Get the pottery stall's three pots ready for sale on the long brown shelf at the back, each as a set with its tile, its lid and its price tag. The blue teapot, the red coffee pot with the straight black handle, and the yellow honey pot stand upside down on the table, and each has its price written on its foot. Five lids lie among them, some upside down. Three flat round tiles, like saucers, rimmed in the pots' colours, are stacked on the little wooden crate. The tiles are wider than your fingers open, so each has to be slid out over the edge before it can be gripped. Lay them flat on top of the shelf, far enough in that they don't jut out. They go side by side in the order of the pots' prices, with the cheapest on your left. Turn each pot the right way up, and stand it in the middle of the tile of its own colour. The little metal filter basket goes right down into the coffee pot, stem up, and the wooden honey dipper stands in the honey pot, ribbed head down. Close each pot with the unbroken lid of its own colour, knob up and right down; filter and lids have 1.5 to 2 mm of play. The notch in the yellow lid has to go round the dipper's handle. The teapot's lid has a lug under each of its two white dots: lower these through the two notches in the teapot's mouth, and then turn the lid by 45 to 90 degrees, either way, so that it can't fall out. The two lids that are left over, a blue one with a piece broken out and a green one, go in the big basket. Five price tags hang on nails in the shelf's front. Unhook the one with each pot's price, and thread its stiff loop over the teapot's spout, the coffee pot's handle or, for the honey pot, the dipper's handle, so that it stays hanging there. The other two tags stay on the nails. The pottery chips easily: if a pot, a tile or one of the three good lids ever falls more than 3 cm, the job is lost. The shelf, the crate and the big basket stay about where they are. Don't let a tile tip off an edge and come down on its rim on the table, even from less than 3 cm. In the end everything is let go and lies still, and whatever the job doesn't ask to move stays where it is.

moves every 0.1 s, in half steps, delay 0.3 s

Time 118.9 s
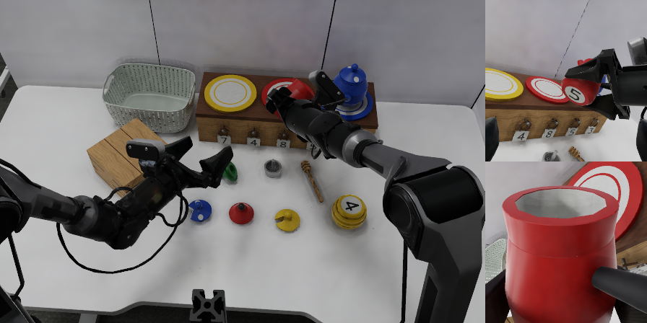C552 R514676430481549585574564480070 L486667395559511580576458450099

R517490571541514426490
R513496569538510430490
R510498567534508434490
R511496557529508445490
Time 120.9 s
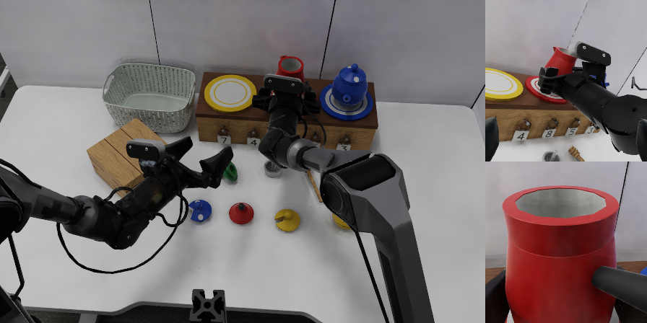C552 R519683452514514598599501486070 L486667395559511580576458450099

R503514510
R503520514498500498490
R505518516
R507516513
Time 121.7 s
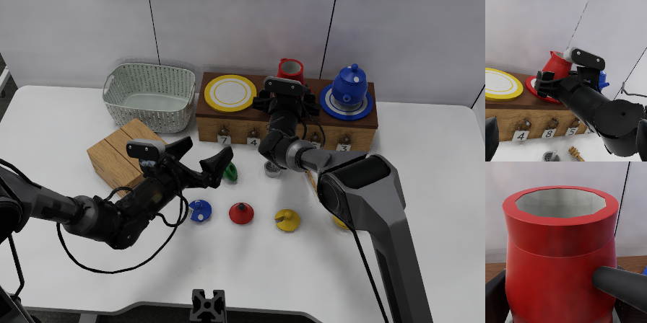C552 R519687454514514598599501485070 L486667395559511580576458450099

R502510504
R502506504
R504504504500500500507
R504504502
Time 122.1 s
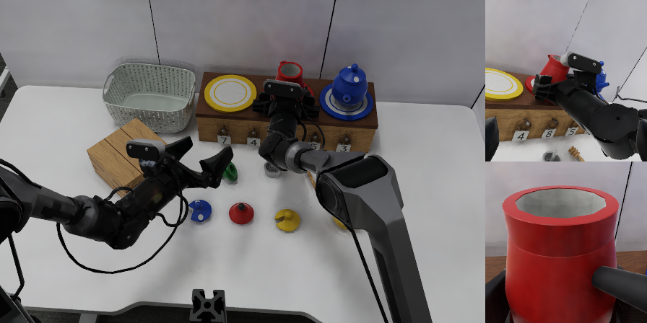C552 R519689454514514598599501486070 L486667395559511580576458450099

R504502502
R504502502
R504504502
R504502502500502500514
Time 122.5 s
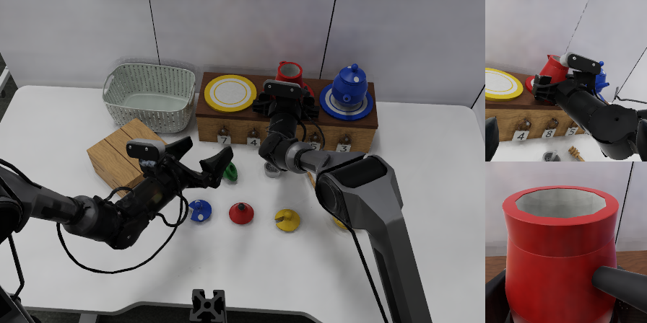C552 R519689455514514598599501486070 L486667395559511580576458450099

R504502502
R502506500498500500496
R500514498496500498491
R498514496496500500495
R498514496
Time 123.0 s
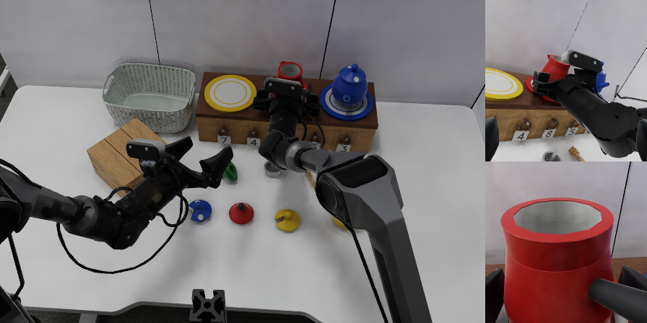C552 R520687455515512598599501485080 L486667395559511580576458450099

R498512498
R498512498
R498512498496498500527
R498510498496498500527
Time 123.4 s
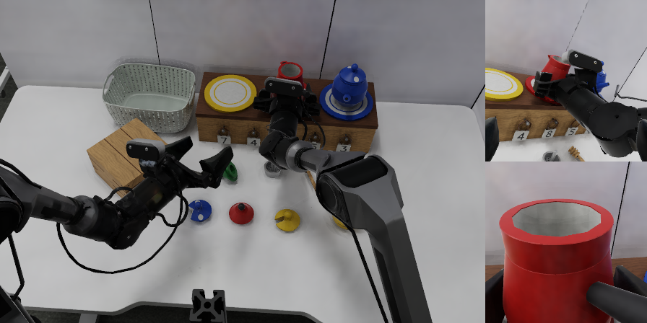C552 R520687455515512598599501485074 L486667395559511580576458450099

R498510498498500500515
R500506498
hold
hold
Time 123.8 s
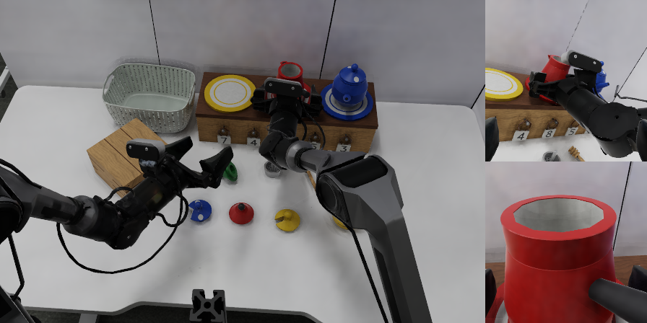C552 R520688455514513598599501485099 L486667395559511580576458450099

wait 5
R494494474
R487492451500498500500
R485486427496498502500
R484480413495498507500
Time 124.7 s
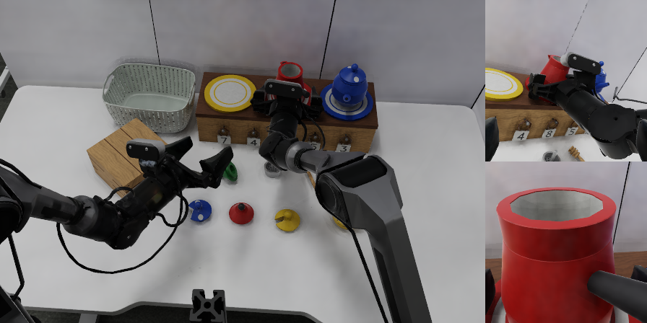C552 R520689455515514598599501485099 L486667395559511580576458450099

R496480398487500515500
R511482386480504522500
R530482371477508528500
R539486360473508531500
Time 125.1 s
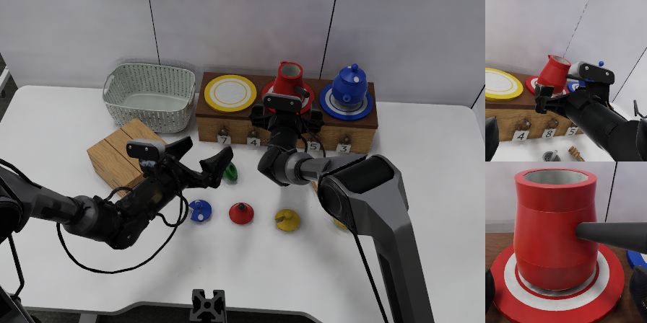C552 R519689440514519597599500485099 L486667395559511580576458450099

R557484360475508529500
R572480367476510524500
R575502382475510512500
R571528397472512505500
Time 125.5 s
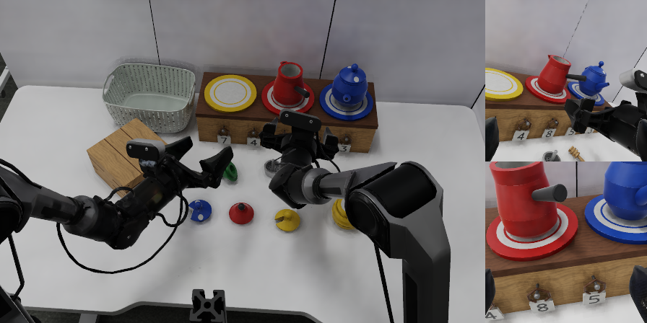C552 R525686420516533593597510479099 L486667395559511580576458450099

R555566402464510499500
R545588403460510498500
R533590406460510500500
R526582409464510501500
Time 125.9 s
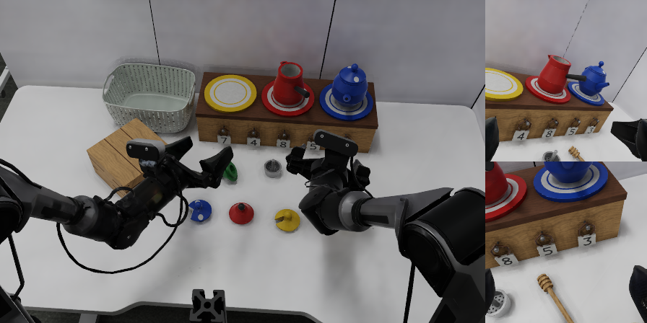C552 R537686400521546586595513471099 L486667395559511580576458450099

R515560428472506503500
R509542443480504502500
R501522468488500503500
R495510484494500503500
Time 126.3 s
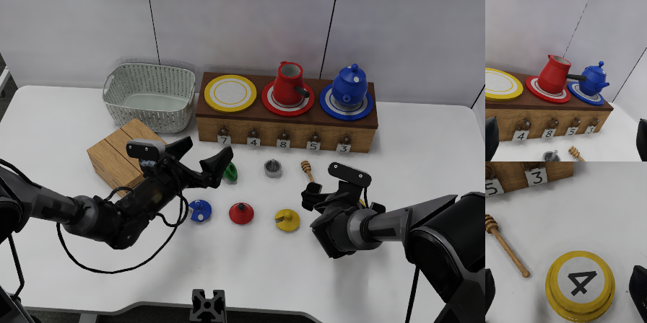C552 R545701385528563573592504461099 L486667395559511580576458450099

R491502495
R492500497
R492500499
R492500501
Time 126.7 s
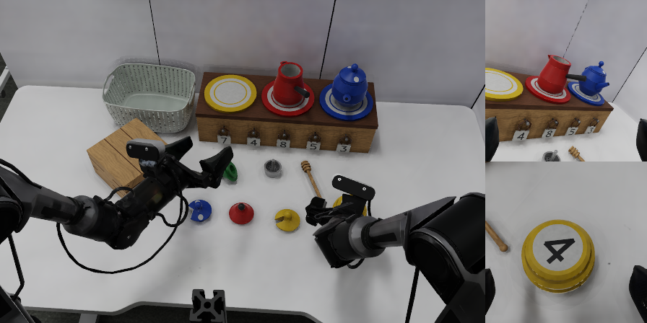C552 R547705379530567567591501459099 L486667395559511580576458450099

R494500501
R494500501
R496500500
hold
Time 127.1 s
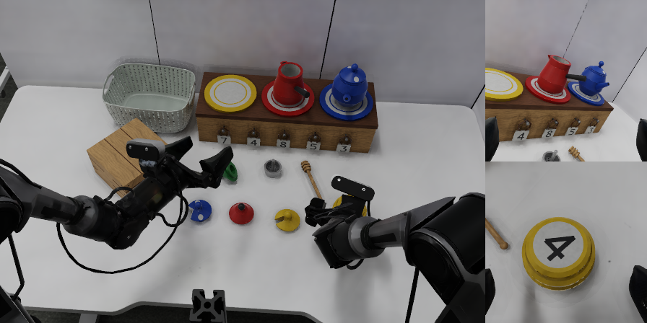C552 R546705379530568567591501459099 L486667395559511580576458450099

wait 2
R505508510
R510516519
R513526529
R513532533
